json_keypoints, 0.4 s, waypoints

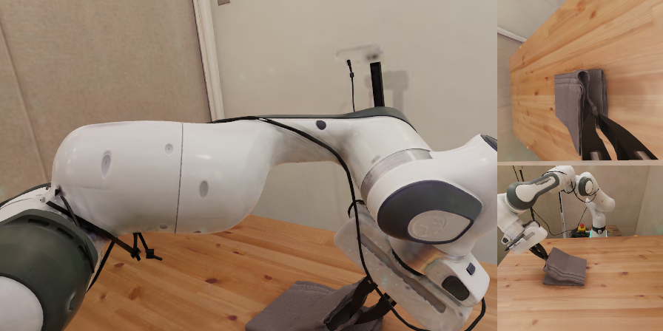R 567 -363 89, 4 55 -83, -14 -82 -55, 9. Camera 80 -545 500, 77 59 -27, 57 -81 -12
{"arm": {"points": [561.4, -428.9, 189.0, 568.6, -351.0, 96.8, 564.6, -374.8, 81.0]}}

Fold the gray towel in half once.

{"arm": {"points": [563.1, -434.3, 192.7, 574.0, -359.1, 99.4, 571.6, -375.4, 88.1]}}
